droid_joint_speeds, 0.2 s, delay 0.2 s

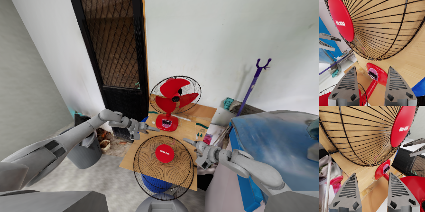R joints -100 -29 11 -127 -86 34 32, 360 -204 100, 75 31 -59, 25 69 68, 118. L joints 36 48 36 -89 88 -56 -3, 473 81 125, 39 -64 -66, 33 77 -55, 119. Base. Camera -109 24 676, 89 0 -46, 0 -100 0

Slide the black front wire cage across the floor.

[0.06, 0.03, -0.13, 0.16, -0.16, -0.06, -0.14, 0.01, 0.00, -0.07, 0.10, 0.14, 0.18, 0.10, 0.16, 0.01, 0.000, 0.000, 0.00]
